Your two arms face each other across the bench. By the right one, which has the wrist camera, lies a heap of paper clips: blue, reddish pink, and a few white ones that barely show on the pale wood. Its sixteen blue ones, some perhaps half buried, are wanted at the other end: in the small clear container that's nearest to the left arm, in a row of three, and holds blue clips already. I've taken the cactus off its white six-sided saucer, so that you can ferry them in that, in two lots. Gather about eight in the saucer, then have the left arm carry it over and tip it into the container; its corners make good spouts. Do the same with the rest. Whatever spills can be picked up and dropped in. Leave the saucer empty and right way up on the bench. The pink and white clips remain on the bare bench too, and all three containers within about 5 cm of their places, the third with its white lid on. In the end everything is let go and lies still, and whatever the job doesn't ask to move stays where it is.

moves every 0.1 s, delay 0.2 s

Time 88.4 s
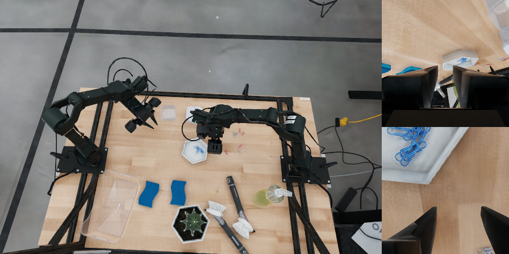C568 R537751340506600499509501600041 L466739347559571462567484572019

R544518520500491500500
R529518512500494500500
R512515506
R503514502
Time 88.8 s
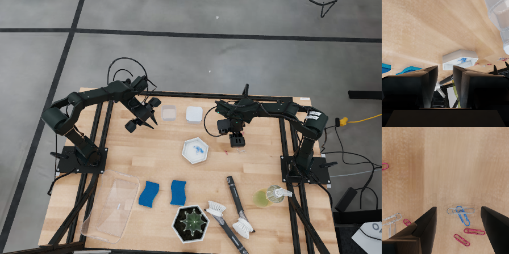C568 R555756347506600499497501600041 L466739347559571462567484572019

R500510500
R501508500
R500504500
hold
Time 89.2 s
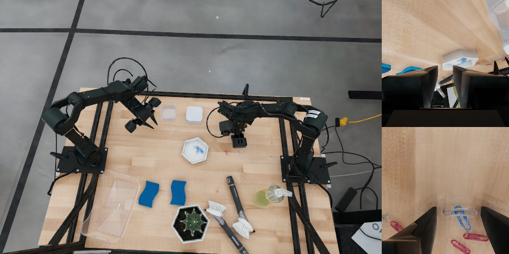C568 R557761348505600499495501600041 L466739347559571462567484572019

hold
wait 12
R501502500500500500460
R501501500500500500460
R502501498499500499470
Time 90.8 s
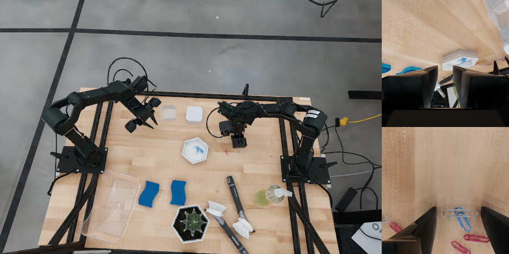C568 R556761348505600500496500600036 L466739347559571462567484572019

R501501500500500499470
R500501500500500500470
R492488498
R485475495
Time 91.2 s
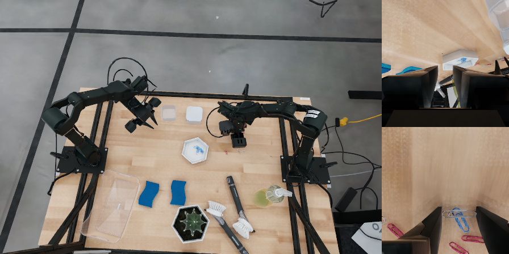C568 R556761348505600500496500600032 L466739347559571462567484572019

R483489496
R485512498
R492514500
R497504500
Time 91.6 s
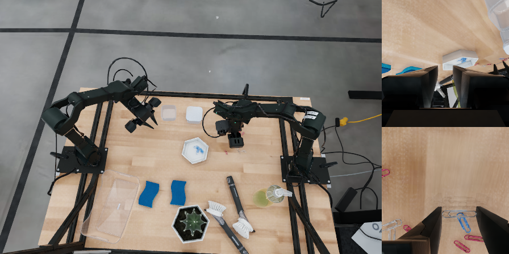C568 R552757346506600499496501600032 L466739347559571462567484572019

hold
hold
hold
hold
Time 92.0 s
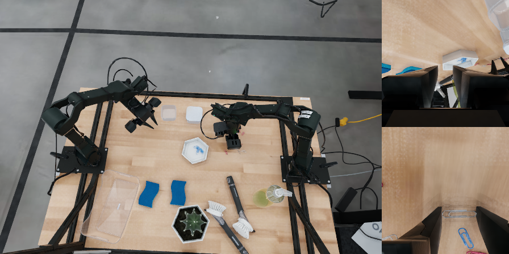C568 R550760346506600499496501600032 L466739347559571462567484572019

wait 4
R500499501500500500514
R500499500500500500505
hold
hold
hold
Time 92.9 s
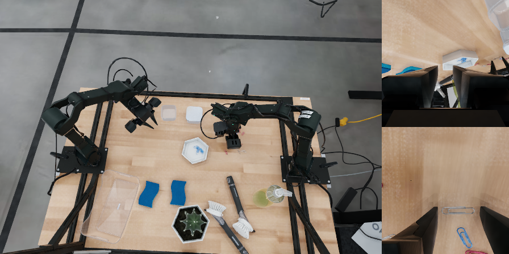C568 R550760346505600500496501600038 L466739347559571462567484572019

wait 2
R509491503500486499500
R517482505500472499500
R522489507501468499500
R522500507501472500500
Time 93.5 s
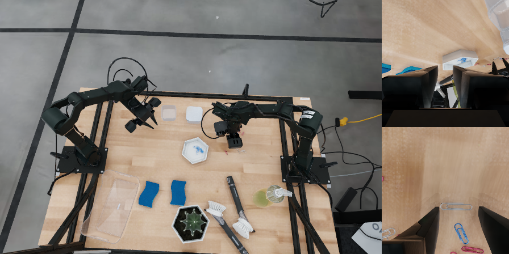C568 R554756347506600500478501597036 L466739347559571462567484572019

R513503505500485500500
R505501502500495500500
hold
hold
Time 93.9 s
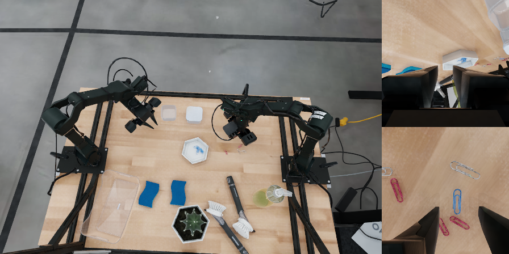C568 R560756349505600501455501589036 L466739347559571462567484572019

hold
hold
R499504500500500500481
R500509499500500500481
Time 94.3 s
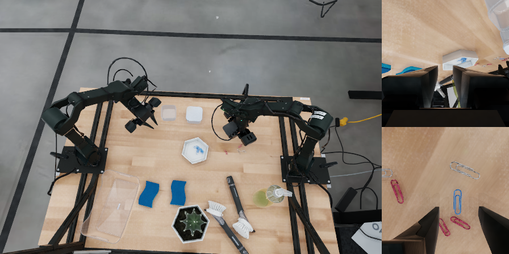C568 R560756349505600501455501589036 L466739347559571462567484572019

R500511500500500500489
R500510501
R500508500
R500506500
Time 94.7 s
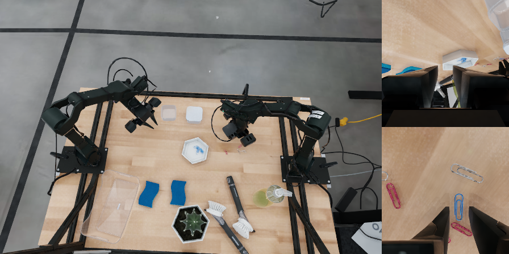C568 R560759349505600502455501589018 L466739347559571462567484572019

R499503500
hold
hold
hold
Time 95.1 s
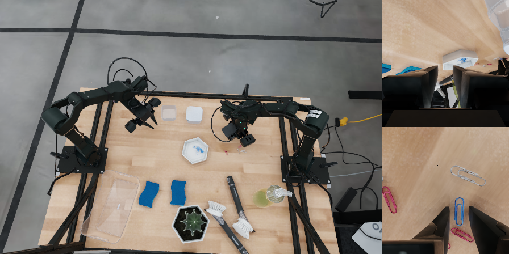C568 R560761349505600502455501589018 L466739347559571462567484572019

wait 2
R500501499500500500483
R501501500500500500483
R501501499499500500494
R501500499499500500494
R501500499500500500494
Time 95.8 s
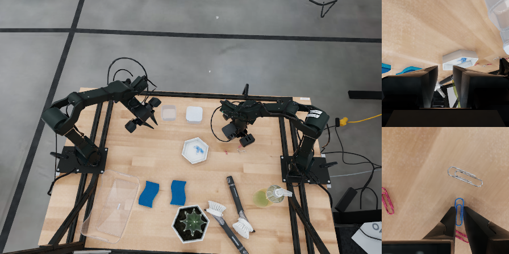C568 R559761349504600502455500589007 L466739347559571462567484572019

R500487499
R498472498
R477468488500503500494
R456472478500507501494
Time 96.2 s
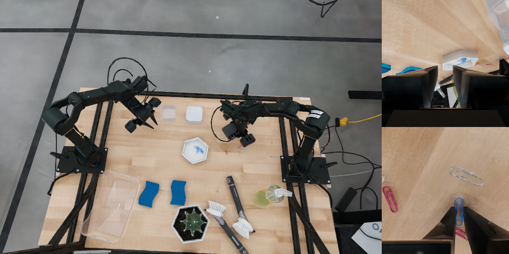C568 R559758349505600502455501589007 L466739347559571462567484572019

R444483471500510501494
R442492470500511501494
R440496469499511501494
R440496469499511501494
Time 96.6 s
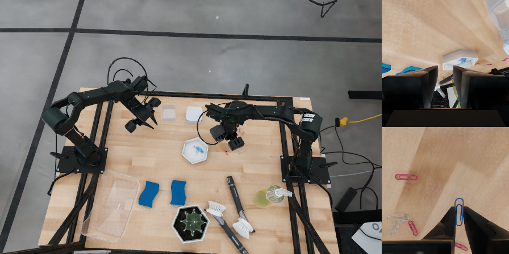C568 R542750340506600501463501593007 L466739347559571462567484572019

R443502471500510501494
R446510473500510501494
R461514482500507501494
R477514489500504501494
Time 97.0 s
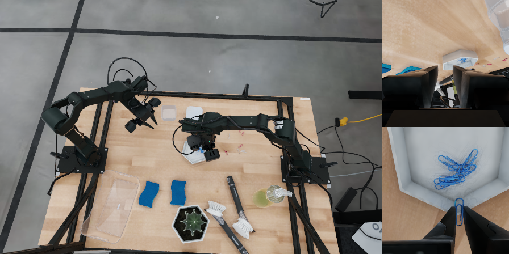C568 R516752327506600500479501598007 L466739347559571462567484572019

R491507497
R496501500
R499498501
R499498501
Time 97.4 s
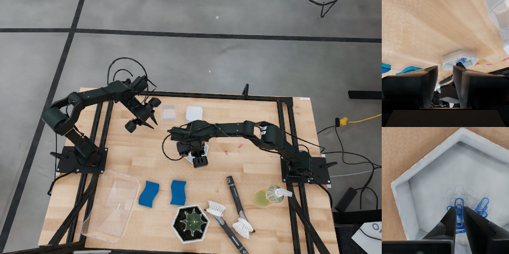C568 R510757324506600500482501598007 L466739347559571462567484572019

R499498501
R498498500
R499498500
hold
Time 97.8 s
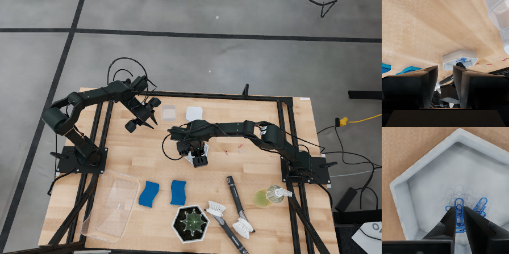C568 R510756325505600500482501598008 L466739347559571462567484572019

hold
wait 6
R506490501500500500540 L500500500500500500540
R513480504500500500540 L500500500500500500540
R530475509500503500540 L511501491500500500527
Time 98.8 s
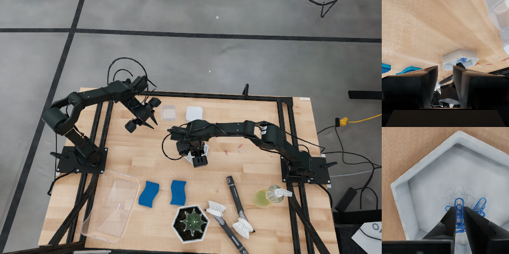C568 R510755324505600500482501598016 L466739347559571462567484572032

R546477513500505500525 L523501481500500499507
R553482515500506500511 L539502467
R554484515500506500500 L548502459
R555485515500506500500 L553504454
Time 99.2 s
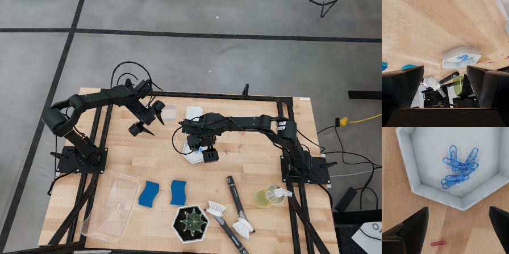C568 R524746328505600500487501599058 L473740341559571462567483572059

R555486515500506500500 L553505456499500500500
R553488515500506500500 L551512458
R552490514500506500500 L549518460
R539495510500505500500 L534518472
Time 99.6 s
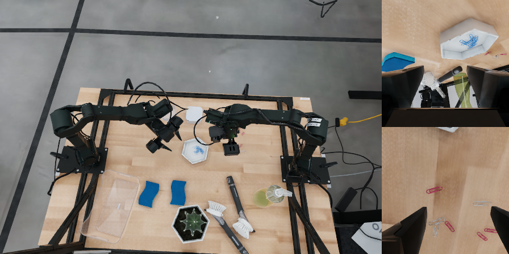C568 R545739334505600499496501600060 L493742323559571461567484572059

R526498506 L521514483
R511499503 L509508494
R503500502 L503503499
hold
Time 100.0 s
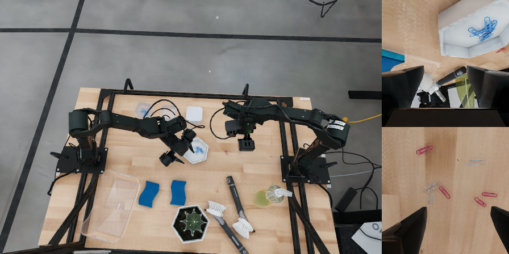C568 R559737337505600499501501600060 L505748313559571461567484572059

hold
hold
hold
L500508500500500499466
L500516499499500499466
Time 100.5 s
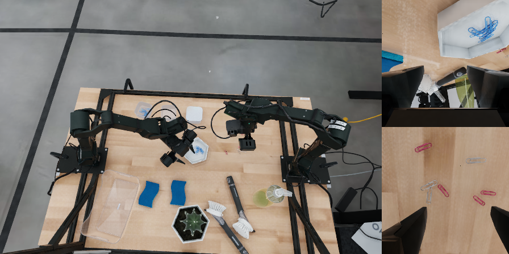C568 R560737337505600499501501600060 L505749313559571462567484572059

L500523500499500500479
L500523500
L500517500
L500511500
